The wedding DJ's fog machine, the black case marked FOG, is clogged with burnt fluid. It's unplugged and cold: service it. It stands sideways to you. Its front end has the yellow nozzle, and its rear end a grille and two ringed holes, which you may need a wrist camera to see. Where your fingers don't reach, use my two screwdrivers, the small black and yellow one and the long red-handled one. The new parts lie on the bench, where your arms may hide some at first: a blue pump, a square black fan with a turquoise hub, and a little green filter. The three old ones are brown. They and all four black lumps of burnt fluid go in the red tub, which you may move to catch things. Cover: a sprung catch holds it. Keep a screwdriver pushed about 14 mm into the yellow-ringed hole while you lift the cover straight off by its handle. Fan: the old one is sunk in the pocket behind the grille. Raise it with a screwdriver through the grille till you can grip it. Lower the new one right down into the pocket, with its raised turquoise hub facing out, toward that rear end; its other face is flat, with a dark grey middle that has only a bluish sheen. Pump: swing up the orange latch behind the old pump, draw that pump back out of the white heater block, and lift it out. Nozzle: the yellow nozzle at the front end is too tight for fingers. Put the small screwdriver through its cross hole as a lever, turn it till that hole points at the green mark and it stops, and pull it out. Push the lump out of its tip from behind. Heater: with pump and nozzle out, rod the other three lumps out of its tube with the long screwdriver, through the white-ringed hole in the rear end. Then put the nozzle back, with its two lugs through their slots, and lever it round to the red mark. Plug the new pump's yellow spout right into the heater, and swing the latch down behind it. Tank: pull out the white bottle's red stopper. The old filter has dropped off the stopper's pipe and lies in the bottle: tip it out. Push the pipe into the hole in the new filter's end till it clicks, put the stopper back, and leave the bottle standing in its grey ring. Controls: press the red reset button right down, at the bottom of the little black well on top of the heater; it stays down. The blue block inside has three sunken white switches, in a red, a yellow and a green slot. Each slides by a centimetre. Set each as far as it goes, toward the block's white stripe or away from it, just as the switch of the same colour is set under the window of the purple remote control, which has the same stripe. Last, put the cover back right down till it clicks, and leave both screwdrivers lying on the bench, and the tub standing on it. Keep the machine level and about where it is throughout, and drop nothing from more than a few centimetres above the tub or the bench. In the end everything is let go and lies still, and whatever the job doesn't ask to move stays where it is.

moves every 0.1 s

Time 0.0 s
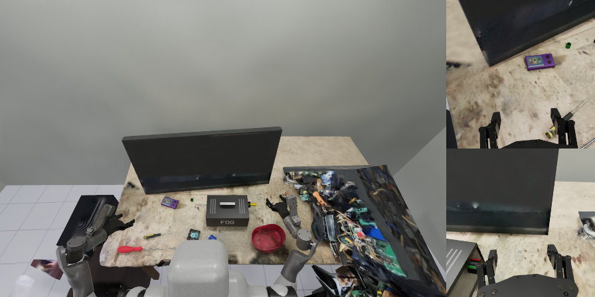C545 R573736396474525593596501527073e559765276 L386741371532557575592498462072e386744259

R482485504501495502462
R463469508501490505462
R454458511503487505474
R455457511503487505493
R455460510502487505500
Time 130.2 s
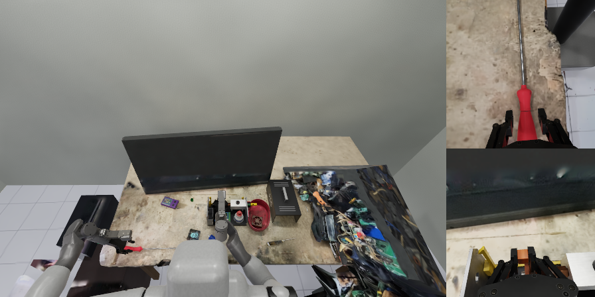C545 R501760408497544590600500503015e556762298 L389773346550587502504500400037e364689268

R501501501500500500493
R501501501500500500495
R501495498504501500495
R501490496508501500505
R501487493509500500500
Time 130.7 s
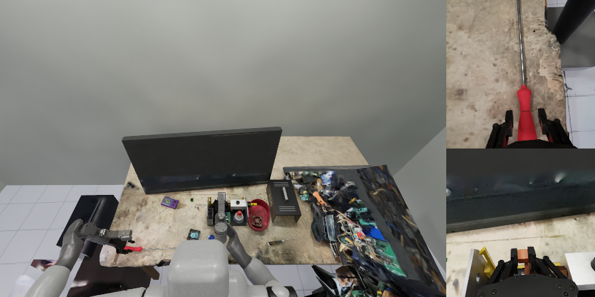C545 R501758408498538593600500502015e559762296 L389773346550587502504500400037e364689268

R501486491509500500500
R501488489510500500500
R501489488510500500500
R501492487509500500500
R501493487509500500500
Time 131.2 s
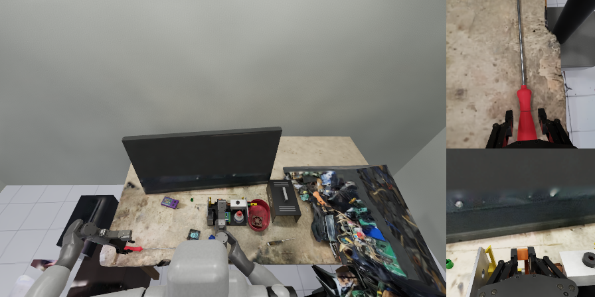C545 R501753402498521598600501502015e565762292 L389773346550587502504500400037e364689268

R501495487509500500500
R501497486509500500500e507501485
R501499491506500500500e503501489
R501501492504501500500
R501501492505501500500
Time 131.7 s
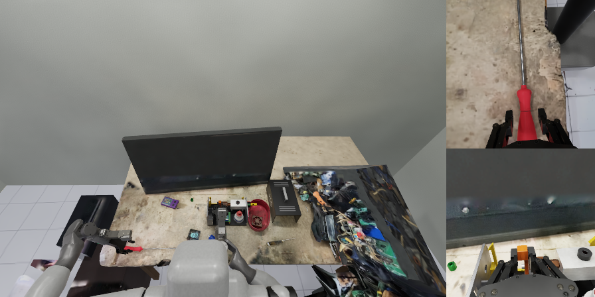C545 R501752397498509600600501502015e568762287 L389773346550587502504500400037e364689268

R501501492505500500500
R501502495
R501502495503500500500
R501503494504501500500
R501503493504501500500
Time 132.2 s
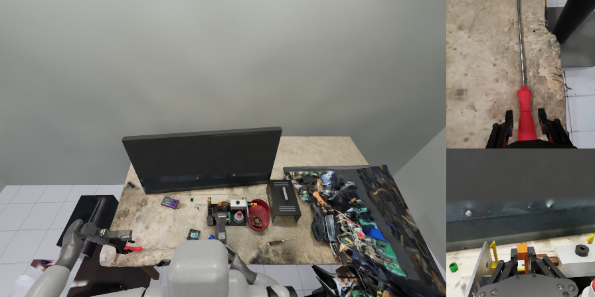C545 R501752394497501600600501503015e570762285 L389773346550587502504500400037e364689268

R501503495503500500500
R501503497
R501502499e498501496
Re497501496
hold
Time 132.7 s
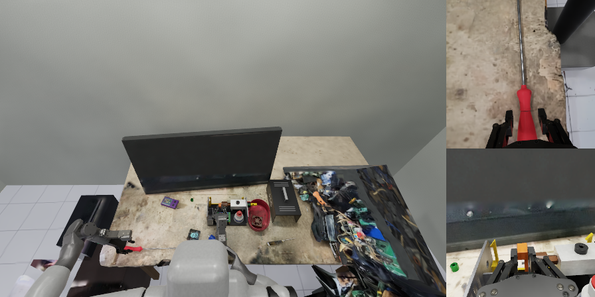C545 R501752393497499600600501503015e571762284 L389773346550587502504500400037e364689268

hold
hold
R501502497499501500490
R500503494
R500502494500500500518
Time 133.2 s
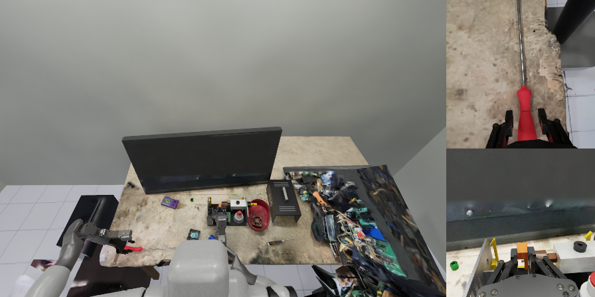C545 R501753392498499600600501502016e570762283 L389773346550587502504500400037e364689268

R500501497500500500518
R500500499500500500515
R499498500
R499489495501499500515
R500479491501499500514
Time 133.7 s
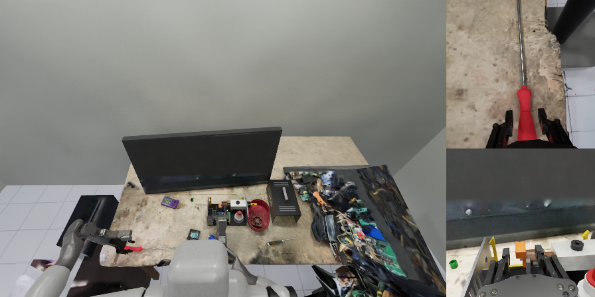C545 R502751391498500600600500502041e571762282 L389773346550587502504500400037e364689268

R506471490500500500509
R511468492e505499492
R509478496
R503492498
hold
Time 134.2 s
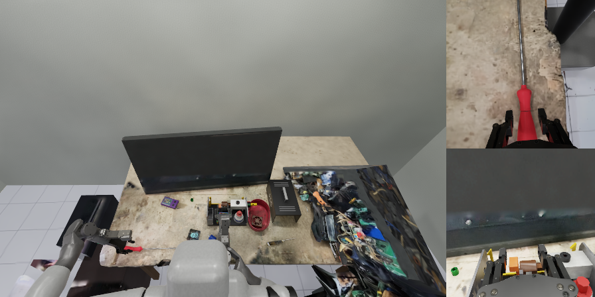C545 R505742388498500600600500502046e573761280 L389773346550587502504500400037e364689268

R499498500
R499498500
R499498500
R499498500
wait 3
R502498507496493498500
R503497513491487496500
R509492516490486494500
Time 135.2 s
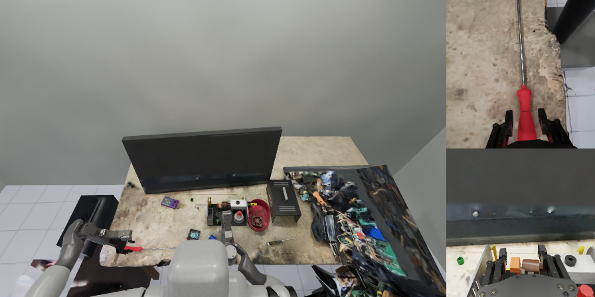C545 R504743391485510598599497515046e578759283 L389773346550587502504500400037e364689268

R508491517490486494500
R509490518491486495500
R509490518491486495500
R509491518491486494500
R509491519491486494500
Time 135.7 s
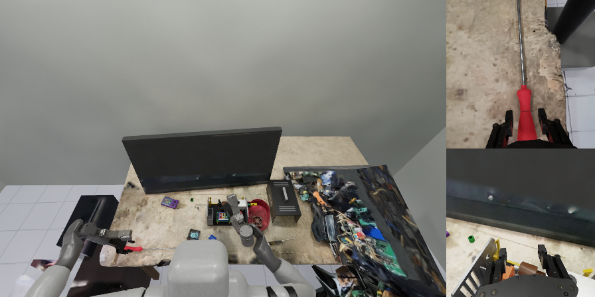C545 R505741398460532586590494544046e589750294 L389773346550587502504500400037e364689268

R511494520491487493500
R511494519491487493500
R509496517491487493500
R510497517492487493500e522458532
R508500514492486492500e522453530
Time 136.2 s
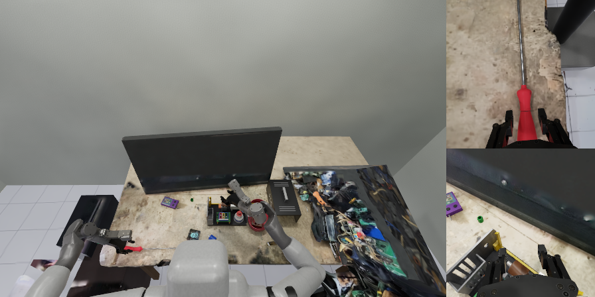C545 R507740403445549567575495566046e598737307 L389773346550587502504500400037e364689268

R510501513492487491500
R509503511492487491500
R508505510493486490500
R508507507493486490500e503458523
R507507505494486490500e500460522
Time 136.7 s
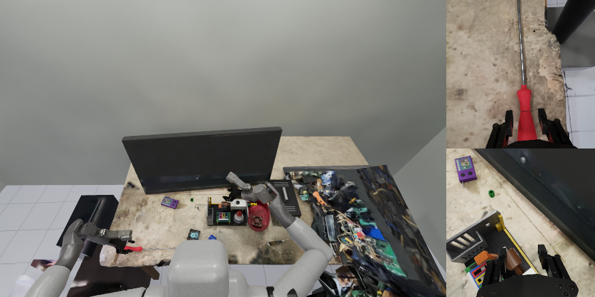C545 R510744406439569539551496586046e601716321 L389773346550587502504500400037e364689268

R509510504495486489500
R506511501496486489500
R504513498496485489500
R504514496496485489500
R504514497497486489500
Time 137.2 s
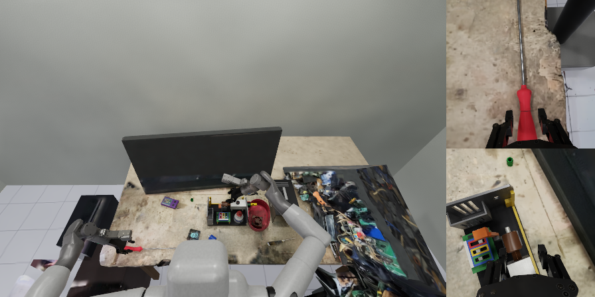C545 R512751404446582517524496597046e597703330 L389773346550587502504500400037e364689268

R503512498497488491500
R503509498498491493500
R503505500499496496500
R502504500499496497500
R502506499499495496500e494486506
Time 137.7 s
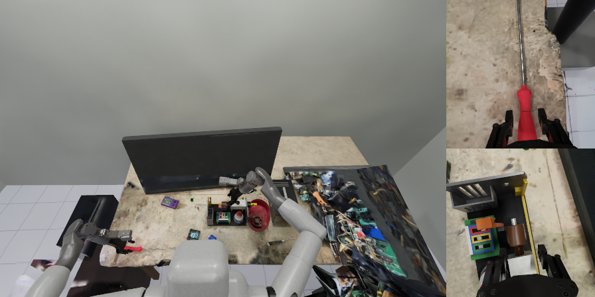C545 R512755402452588507510498599046e593699334 L389773346550587502504500400037e364689268

R502507499498494496500e493483507
R504506500499494495500
R503506499499495495500
R502504500499497497500
R501501501
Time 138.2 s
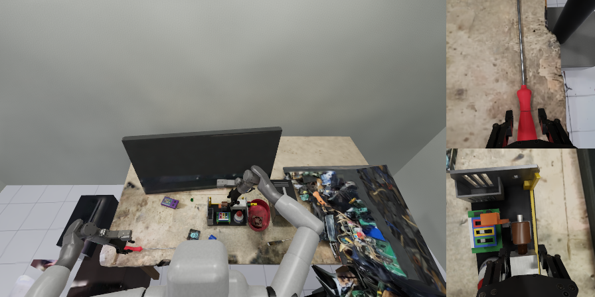C545 R513757401458591501502500600046e590694337 L389773346550587502504500400037e364689268

R502500502e499493501
Re500494500
R502500502
R501501502
hold
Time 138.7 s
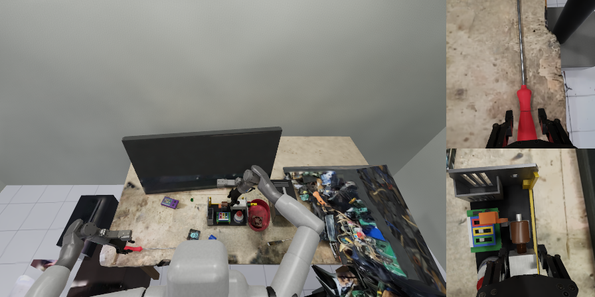C545 R513757401458591501502500600046e589693337 L389773346550587502504500400037e364689268

hold
hold
hold
hold
R499504500 L501504500
R497508500 L502508500
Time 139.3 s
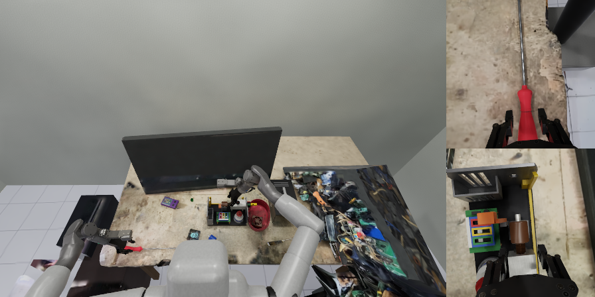C545 R513758402458591501502499600046e589693337 L389774346550587502504501400037e364690268

R497512499 L502511499
R497513499 L502512499
R497512499e498497502 L502512499
R497512499e497495502 L503512499
R499510500 L502511499
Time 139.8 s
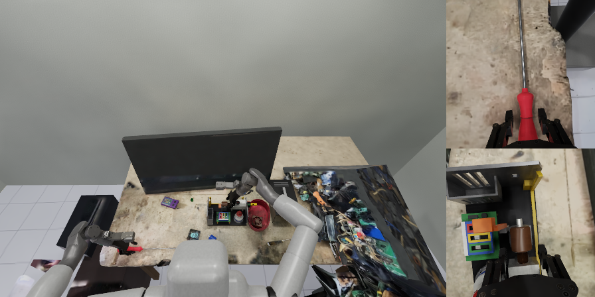C545 R511763401458591501502500600046e588693338 L390779346550587502504501400037e364690270

R497509500 L501510499
R497506499500499500460 L500510499
R499504499500499500460 L500511499
R501502500500500500467 L500507499499501500463
R501501500500500500472 L500503499499501500463
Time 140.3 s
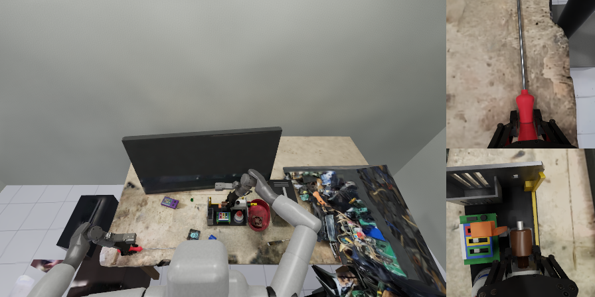C545 R510765401458591501501500600030e587694339 L391783346550586502503500400024e364691272

R501501500500500500472e500495500 L499500499500501500476
R501502500500500500472e500495500 L499500500500500500480
R498501500 L500500500500500500480
R493501500 L500500500500500500480
R490500500 L500495500
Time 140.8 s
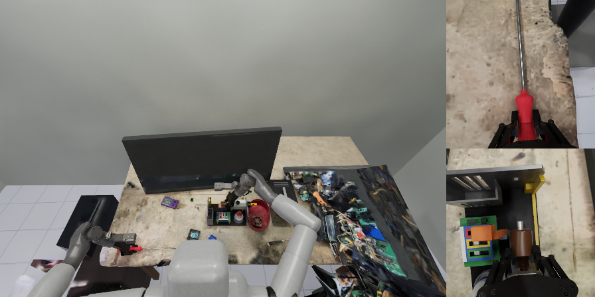C545 R509765401458591501501499600030e587693339 L391783346550586501503500400020e364691272

R489500500 L500490500
R493495500 L500486501
R497490500 L500485502e501492497
R499486500 L500485502e501491498
R498484500 L500487500
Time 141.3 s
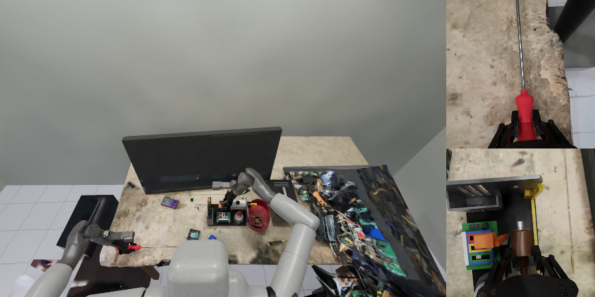C545 R507763402458591501501499600030e585692340 L390778346550586501503500400020e364689270

R498484499e499485500 L501487500
R498484499e499484499 L501486501
R500485501 L500486502
R498486499 L500486502
R498489499 L500490501
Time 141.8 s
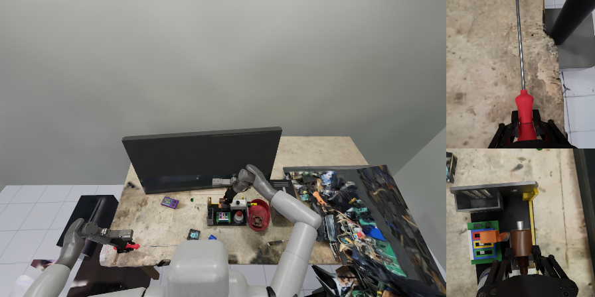C545 R507757402458591501501499600030e585687340 L390772345550586501503499400020e365688269

R498492499 L501495501
R498493498 L501498501
R498493498 L501498502
R498493498e498488499 L500498502e501493502
R498493499e498488499 L500498502e501492503
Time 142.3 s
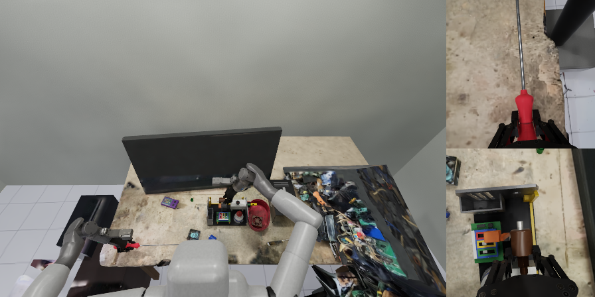C545 R507754401458591501501500600030e585684339 L391771346550586501503500400020e365686269

R500494500
R498494499
R498494499
R499494499
R499494499
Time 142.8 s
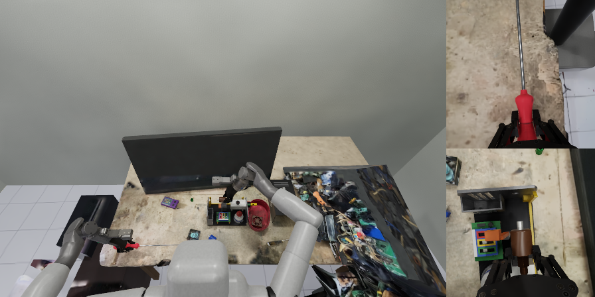C545 R507752402458591501501499600030e585682339 L391771346550586501503500400020e365685269

R499494499
R499495499e498490499
R499496499e498491499 Le501494502
R500498501 Le501494502
R499499500 L500501498
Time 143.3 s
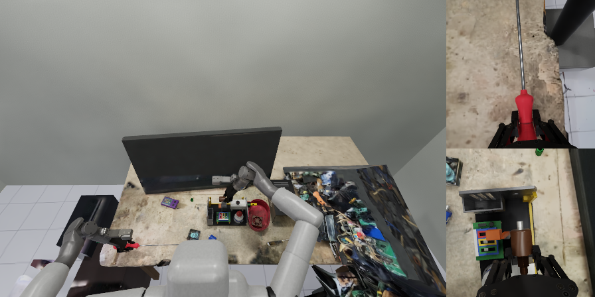C545 R507751401458591501501500600030e585680339 L390771346550586501503500400020e365684270

hold
hold
R499498500
hold
hold
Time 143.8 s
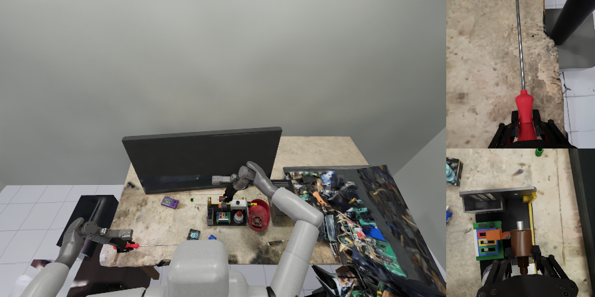C545 R507751401458591501501499600030e585680339 L390771346550587501503500400020e365684270

hold
hold
R514497498500501500490
R528493496
R536492495500502499490
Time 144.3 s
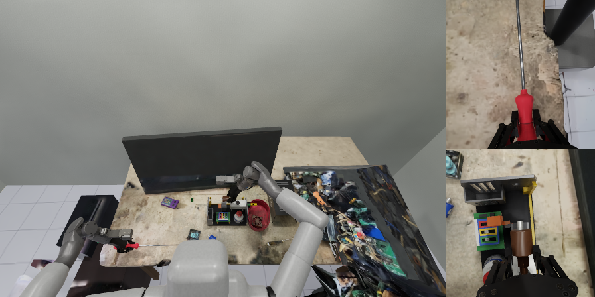C545 R514749401458591501502499600030e589679336 L391771346550586501503500400020e365684270

R536494495500502500490
R536495494500502500490
R536496495
R534499494500502500490e516493483
R536502494e516493482
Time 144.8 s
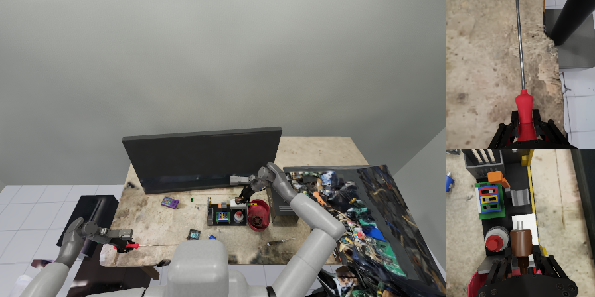C545 R529747398457590503505499600030e598677328 L391771346550586501503500400020e365684270

R537503495500502499490
R536505495500502500490
R535507494500502500490
R535508493
R533510493499502500490
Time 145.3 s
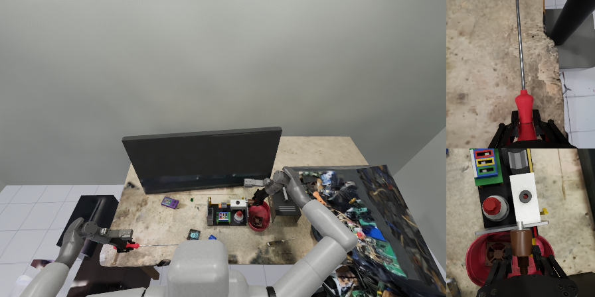C545 R549750396458591504508499600030e605678320 L391771346550586501503500400020e365684270

R532512494
R529513496e506498490
R518509497499502500490e503495494
R512509499
R509512500
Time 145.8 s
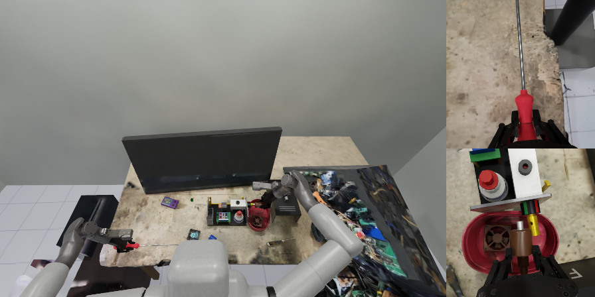C545 R558755394458591505510500600030e608678316 L391771346550586501503500400020e365684270

R509515499
R508513498
R506510498
R505508499
R505508500e499496500
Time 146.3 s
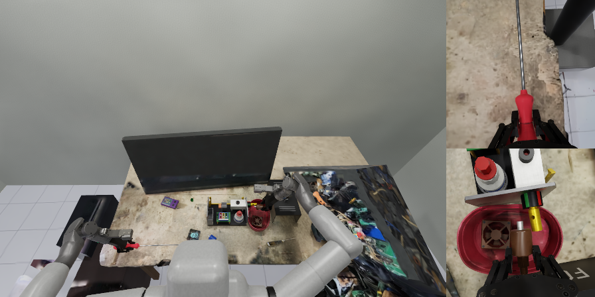C545 R561760394458590504510500599030e608680316 L391771346550586501503500400020e365684270

R505508500e499496500
R505506500
R504505500
R503504499
R502502499
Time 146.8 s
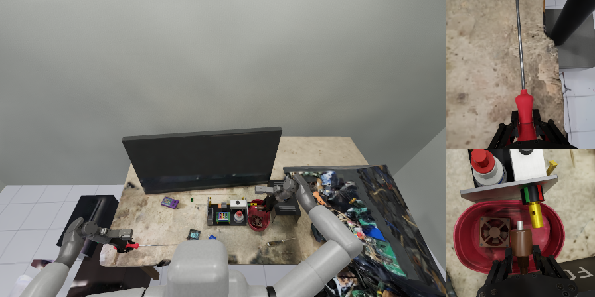C545 R562763394458591504510500599030e608680316 L391771346550586501503500400020e365684270

hold
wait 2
R501513500
R500525500
R500530498
R500528498
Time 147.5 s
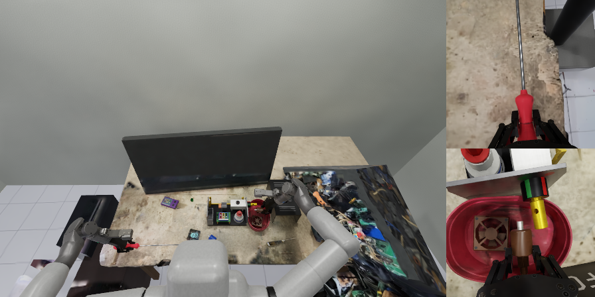C545 R562771394458591505510499599030e608682318 L391771346550586501503500400020e365684270

R500522499
R500517499
R499508500500501500514
R500502500500501500510
R499499500500500500508
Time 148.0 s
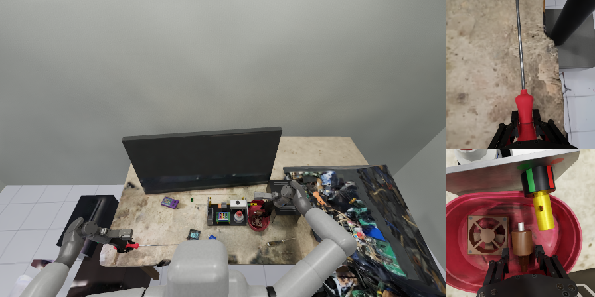C545 R563777394458591505511500599039e607684319 L391771346550586501503500400020e365684270

hold
R499487499
R499475499
R499468501
R499467502
